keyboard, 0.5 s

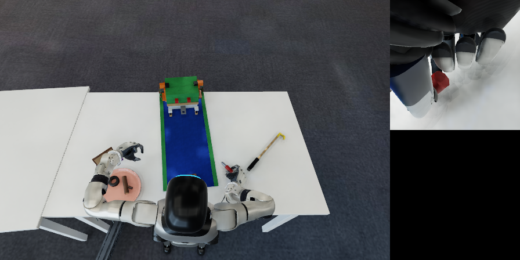R 193 1103 436, -45 69 56, -79 -2 -62, 18, tips -10 -82 123, -12 -113 123, -1 -83 78, 13 -85 73, 29 -88 66. L -227 998 460, 69 70 -15, 20 0 98, 27, tips 20 70 134, 19 110 132, 19 80 82, 32 83 74, 44 86 63. Camera 1119, 2 86 51, 100 -2 0

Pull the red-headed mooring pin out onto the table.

R> z14 thumb -1 4 1 index -1 -4 1 L> z4
